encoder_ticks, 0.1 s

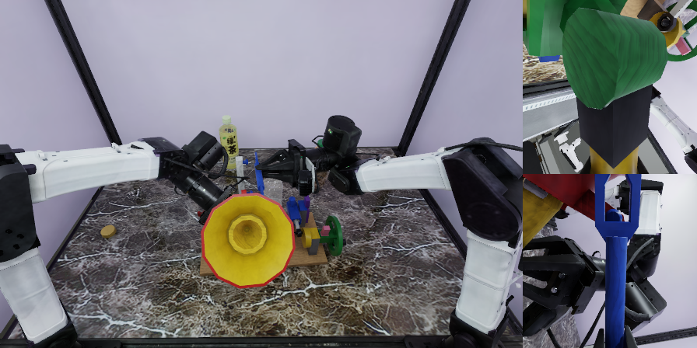R joints 38 109 70 45 -73 -72, 278 -3 277, -32 95 5, 22 3 97, 13. L joints -43 102 82 -47 51 -80, 201 34 178, -36 -73 -58, 57 -66 49, 29. Camera -171 -6 653, 76 1 -65, 0 -100 -1
2476,3290,2846,2564,1216,1231,13,1561,3214,2976,1514,2627,1136,29

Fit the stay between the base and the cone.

2480,3311,2866,2563,1224,1229,0,1565,3220,2982,1510,2640,1138,16
